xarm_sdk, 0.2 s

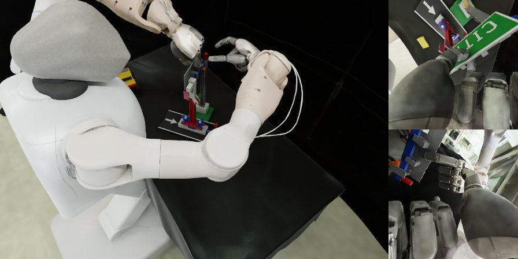R 498 -33 388, -56 72 -41, -81 -57 10, 73, tips -57 -56 201, -54 -142 201, -22 -78 97, -3 -80 91, 16 -85 80. L 455 44 312, 26 8 -96, 54 -84 8, 3, tips -37 90 189, -38 101 190, -25 78 97, -3 80 93, 15 86 83. Camera -18 -594 950, 36 49 -79, 80 -61 -1
right.set_servo_cartesian([498.5, -33.4, 388.1, 166.1, 65.1, -67.4])
right.set_gripper_position(651)
right.move_thumb(-56.9, -55.6, 201.4)
right.move_index(-53.9, -142.1, 200.7)
right.move_middle(-21.8, -78.3, 97.3)
right.move_ring(-2.6, -79.6, 90.7)
right.move_little(15.7, -85.5, 80.2)
left.set_servo_cartesian([455.3, 43.9, 311.7, 175.5, -14.8, 34.1])
left.set_gripper_position(28)
left.move_thumb(-36.8, 90.2, 189.0)
left.move_index(-37.6, 101.0, 189.5)
left.move_middle(-24.6, 78.4, 97.5)
left.move_ring(-2.9, 80.1, 93.4)
left.move_little(15.0, 85.5, 82.9)

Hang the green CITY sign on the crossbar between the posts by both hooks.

right.set_servo_cartesian([498.5, -33.3, 388.2, 166.1, 65.1, -67.6])
right.set_gripper_position(671)
right.move_index(-53.8, -141.9, 200.7)
left.set_servo_cartesian([455.4, 44.0, 310.2, 175.6, -14.9, 34.1])
left.set_gripper_position(0)
left.move_thumb(-37.1, 89.9, 189.3)
left.move_middle(-24.7, 78.4, 97.4)
